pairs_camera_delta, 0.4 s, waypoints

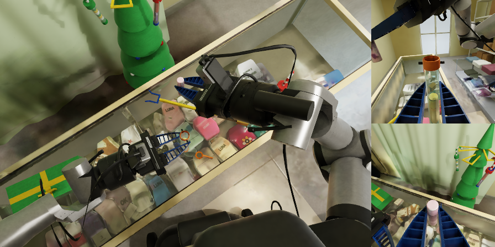R -9 -94 658, -78 -28 57, 52 -80 31, 17. L -5 44 705, 91 -40 11, 42 88 -23, 22. Camera 910, 0 -25 -97

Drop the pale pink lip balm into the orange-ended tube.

R: position x=+0 y=+78 z=-52 rotation rx=+3.6 ry=-6.6 rz=-17.2 grip=-17 | L: position x=+0 y=+0 z=+0 rotation rx=+0.0 ry=+0.1 rz=-0.1 grip=-22
